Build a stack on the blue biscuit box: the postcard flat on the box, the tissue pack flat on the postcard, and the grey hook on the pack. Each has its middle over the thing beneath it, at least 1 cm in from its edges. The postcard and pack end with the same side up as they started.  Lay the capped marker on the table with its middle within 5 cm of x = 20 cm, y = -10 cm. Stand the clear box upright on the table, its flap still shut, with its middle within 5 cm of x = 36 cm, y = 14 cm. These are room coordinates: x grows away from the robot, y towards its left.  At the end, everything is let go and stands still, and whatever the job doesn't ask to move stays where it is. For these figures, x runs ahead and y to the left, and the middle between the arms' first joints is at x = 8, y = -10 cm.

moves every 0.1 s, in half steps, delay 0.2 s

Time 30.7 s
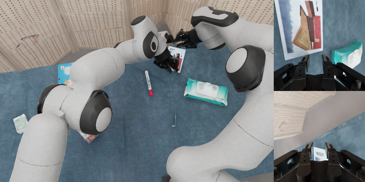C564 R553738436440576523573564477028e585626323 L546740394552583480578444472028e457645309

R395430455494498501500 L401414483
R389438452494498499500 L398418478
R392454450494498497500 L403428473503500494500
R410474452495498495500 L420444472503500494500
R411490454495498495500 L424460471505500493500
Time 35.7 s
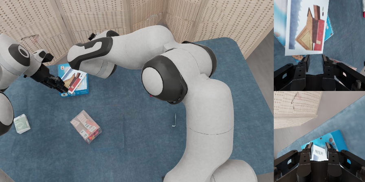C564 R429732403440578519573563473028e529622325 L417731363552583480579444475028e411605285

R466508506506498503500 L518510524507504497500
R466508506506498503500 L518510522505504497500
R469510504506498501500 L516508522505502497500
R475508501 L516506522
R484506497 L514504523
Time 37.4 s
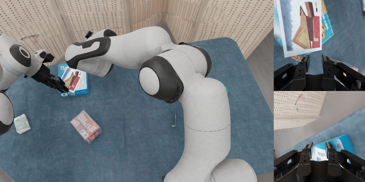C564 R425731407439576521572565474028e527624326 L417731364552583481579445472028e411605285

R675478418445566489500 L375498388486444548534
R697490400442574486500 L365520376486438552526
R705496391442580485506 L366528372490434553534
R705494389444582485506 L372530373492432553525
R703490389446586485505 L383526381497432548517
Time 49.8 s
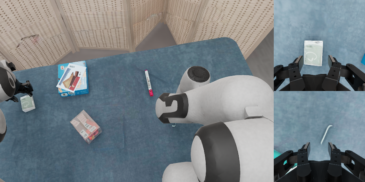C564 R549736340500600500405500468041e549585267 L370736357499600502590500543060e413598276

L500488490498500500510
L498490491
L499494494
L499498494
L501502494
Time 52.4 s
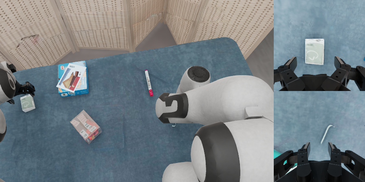C564 R549736340500600500405500468041e549585267 L370738355499600501592501540082e412599277

L491558515
L495550517
L495538517
L497526516
L497518516503500494460
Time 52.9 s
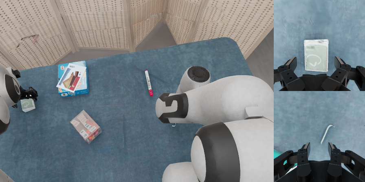C564 R549736340500600500405500468041e549585267 L369747354498600500593502538082e410603282

L499512516503500494460
L499512514501500494460
L499512514501500496460
L500512512501500496460
L498510508500500498460
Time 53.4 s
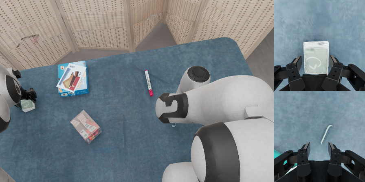C564 R549736340500600500405500468041e549585267 L369749355498600501593501538056e410604284

L501510504498500498460
L502510502498500498460
L502510502498500498460
L502510502
L502510502
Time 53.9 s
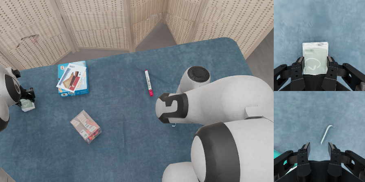C564 R549736340500600500405500468040e549585267 L368749356499600502593500538045e409604284

L502510502
L502510502
L502510502
L502510500
L502510500
L502510500
L502510500
L502510500
L502510500
L502510500
L509478504
L517446509
L552414526
L584386541
L622384555
L643394561
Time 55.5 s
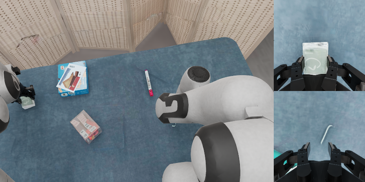C564 R549736340500600500405500468040e549585267 L369746358500600502593499537045e409604283

L653428563
L650458564495496503490
L643480563495496505490
L634492563495496505490
L613500559495496505490
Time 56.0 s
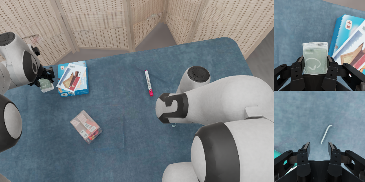C564 R549736340500600500405500468040e549585267 L395731372502600503593497536045e419599279

L595504555495496505490
L563516541495496507490
L539526528495496507490
L515534515495496507490
L501538506495496507490
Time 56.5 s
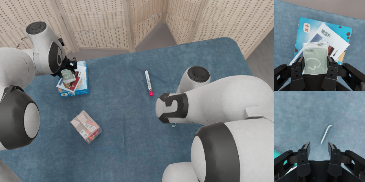C564 R549736340500600500405500468040e549585267 L420731384503600503593496536045e426602285

L494526501497496506490
L494512501499498506490
L493500503501498506537
L494500501501498506537
L494500501501498506537
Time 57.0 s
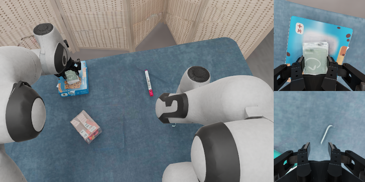C564 R549736340500600500405500468040e549585267 L422736386503600501593497537045e427606289

L494500501501498506529
L494498501501498506521
L496496499499498504512
L498496500
hold
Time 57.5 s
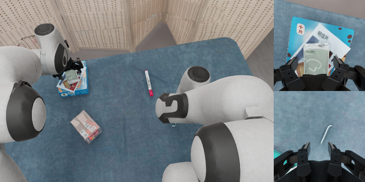C564 R549736340500600500405500468040e549585267 L421737386501600501593499537078e427606289

L498498498
L498498498
L499498496
hold
hold
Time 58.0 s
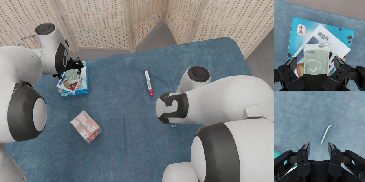C564 R549736340500600500405500468040e549585267 L421736386500600501593500538082e427606289

hold
hold
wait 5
R494516491500526500500 L500468500
R487532481500550500500 L500438500
R484546478500564500500 L509424477505496497500
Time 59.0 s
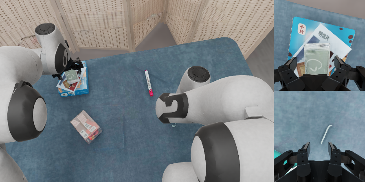C564 R549736340500600500405500469040e549586267 L421736386500600500593500538082e427605289

R481554480500566500500 L515420454507492495500
R486560487500546500500 L529444402510484490500
R489562494500530500500 L545470352513478484500
R492560500500516500500 L556490319516474479500
R493558505498510500500 L560498300519472477500
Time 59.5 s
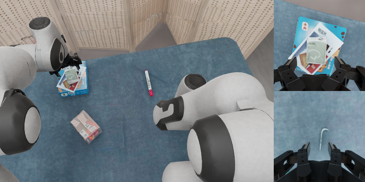C564 R547741335500600501400500499040e548586271 L423725382502600503591497541082e428599280

R493546507498506502500 L559496293519470475500
R492532509 L557492295521470478500
R495522513500504502460 L549488304521474478500
R495516517500504502460 L545486313522474482500
R493512517502502502464 L534486339519478485500
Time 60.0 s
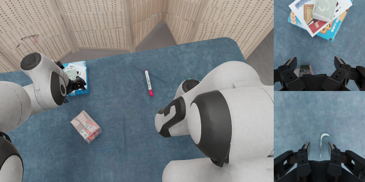C564 R547748334501600500400501503038e550588281 L434726351516598511580480556082e429589257

R493512515502502502473 L525486362519482487500
R494512511500502502482 L514486397516488493500
R495512507500502502491 L504488425513490494500
R495510503 L495490454511494498500
R496508501 L491492476510496500500
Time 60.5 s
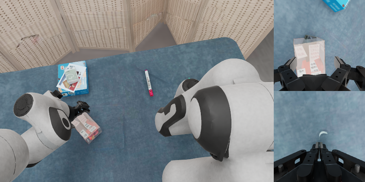C564 R547748335500600501400500504002e550588283 L443725326525595520570468564082e428586235

R496508499 L486494487508498502500
R496508499 L487498493507498504500
R496508499 L487500495507498504500
R496508499 L487500495507498504500
R496508499 L489500494506498503500
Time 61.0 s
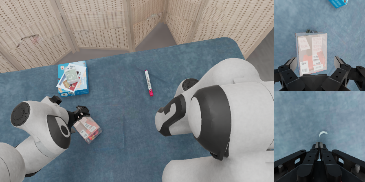C564 R547748336500600501400500504002e550588283 L443724323526594522568466565082e427587228

R496508499 L491500494
R496508499 L496498497
R496508499
R496508499
R496508499
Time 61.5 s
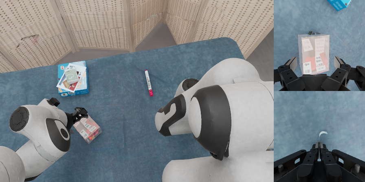C564 R547748336500600501400500504002e550588283 L442724322524594525568465565082e426587227

R496508499
R496508499
R485480505
R472450509498498500498
R428440525498488500498
R395432538498480498498
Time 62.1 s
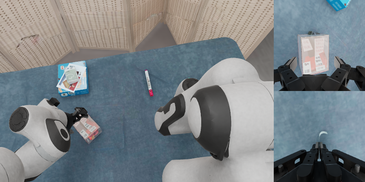C564 R546748336500600501400500506002e550588283 L442724322524594525568465564082e426587226

R366436549500476498498
R347444552498476498498
R341454552498476498498
R341462554496476497498
R343472555494476497498
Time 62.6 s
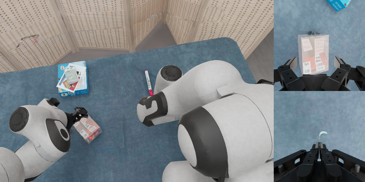C564 R525739346499600502400499494002e544587279 L442724322524594525568465564082e426587226

R344480557494478499498
R344484559492478498498
R343484561492478498498
R341484561493476496498
R339482562495476495498
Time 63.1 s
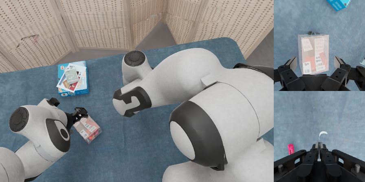C564 R495734357498600503402499479002e540590286 L442724322524594525568465564082e426587226

R339482562495476495498e437548571
R339480564495476495498e426552565
R340480566495476493498
R338478568497474493498
R339476570497472493498
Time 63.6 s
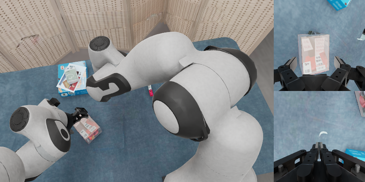C564 R466731368497600502406498466002e533598300 L442724322524594525568465564082e426587227

R341474575497472493498e404580551
R352476571497472493498e401584540
R357474566499474494498
R376474549497476495498
R393472538496480497498
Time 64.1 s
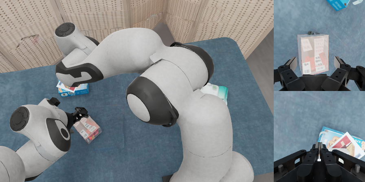C564 R438728380499600501411499454002e519610310 L442724322524594525568465564082e426587227

R423472530496484497498
R445472522498486498498e452538495
R465472511498488498498e464520487
R475470501498490498498
R481466492496492497498
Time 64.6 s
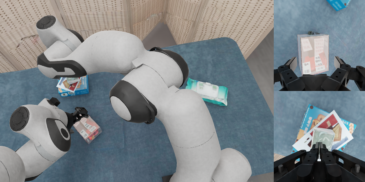C564 R423729388499600501415500448002e509622315 L442724322524594525568465564082e426587227

R486464489496492497498
R488462487496492497498
R488464487498492498498
R488468487
R494476489
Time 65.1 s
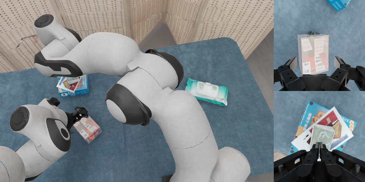C564 R422729388500600500416500446002e507623314 L442724322524594525568465565082e426587227

R502484492
R509490496
R510496500
R510500500
R507502497
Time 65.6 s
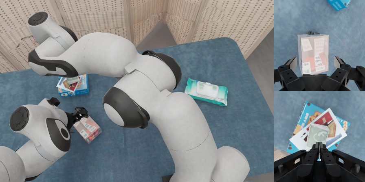C564 R420725387500600500417500444002e505623313 L442724322524594525568465565082e426587227

R505504495
R503502494
R503502494
hold
hold
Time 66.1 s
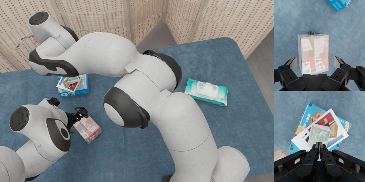C564 R421725387501600500417501444002e506623313 L442724322524594525568465565082e426587227

hold
R498500502
R495500503
R495502503
R494502501
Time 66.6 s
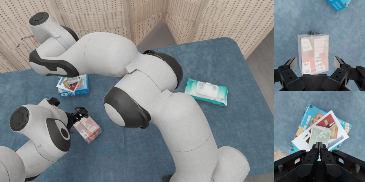C564 R421725387501600500417501444002e506622312 L442724322524594525568465565082e426587227

R494502501
R496502501
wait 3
R500518510500506500498
R502534519500508500498
R500544518500508500498
R501550516500506500498
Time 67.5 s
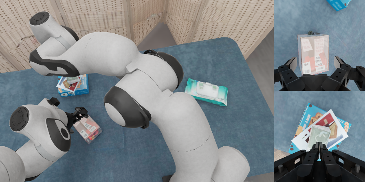C564 R421725387500600500417500444002e506622313 L442724322524594525568465565082e426587227

R497538514
R494524511e480518498
R492510509e481514494
R492504511
R492502509
